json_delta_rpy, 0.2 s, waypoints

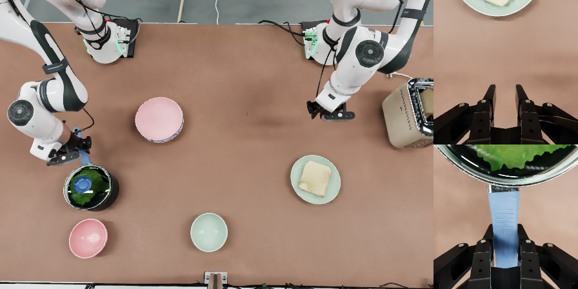R 529 -521 79, 0 -1 -100, 36 -93 1, 28. L 405 383 176, 0 0 -100, 2 -100 0, 28. Camera 834 9 1055, -33 0 -94, -1 100 0

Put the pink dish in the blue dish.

{"right": {"position": {"x": 1.9, "y": 0.8, "z": 0.9}, "rotation": {"roll": 0.8, "pitch": 0.2, "yaw": 1.7}, "grip": 0.00}, "left": {"position": {"x": -0.5, "y": 0.2, "z": -0.1}, "rotation": {"roll": 0.2, "pitch": 0.3, "yaw": 0.1}}}
